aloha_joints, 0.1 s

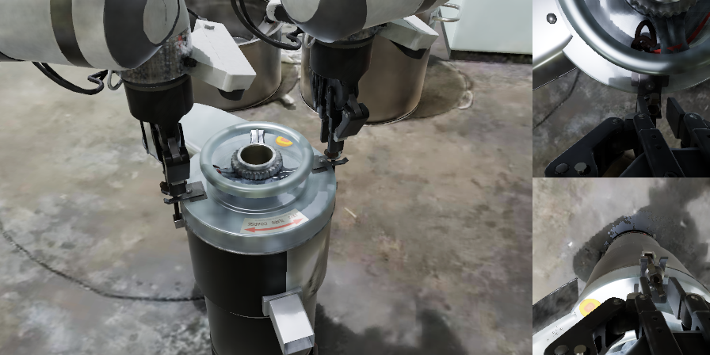R joints 15 25 4 -140 -6 166 -80, 448 -137 -11, 1 0 -100, -97 -24 -1, 23. L joints -43 25 11 -144 -18 168 -123, 392 80 -20, 0 0 -100, -97 -25 0, 24. Camera -130 -3 428, 75 -5 -66, -8 -100 -1
[-0.759, 0.433, 0.184, -2.508, -0.311, 2.932, -2.141, 0.27, 0.270, 0.434, 0.070, -2.440, -0.108, 2.895, -1.401, 0.26]

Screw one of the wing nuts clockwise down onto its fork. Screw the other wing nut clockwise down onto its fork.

[-0.727, 0.438, 0.164, -2.507, -0.283, 2.942, -2.033, 0.14, 0.280, 0.466, 0.054, -2.426, -0.092, 2.902, -1.317, 0.14]
